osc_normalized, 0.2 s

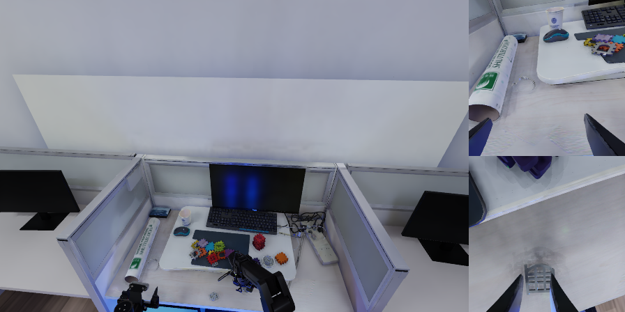R 337 -134 34, 19 -9 -98, -36 -93 2, 27. L 240 303 118, 96 3 -27, 1 -100 -7, 87. Camera -268 -144 1121, 86 9 -50, 10 -99 0

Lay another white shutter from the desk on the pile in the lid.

[0.127, -0.099, 0.267, -0.005, 0.000, 0.171, 0.55, 0.000, 0.000, 0.000, 0.000, 0.000, 0.000, -1.00]
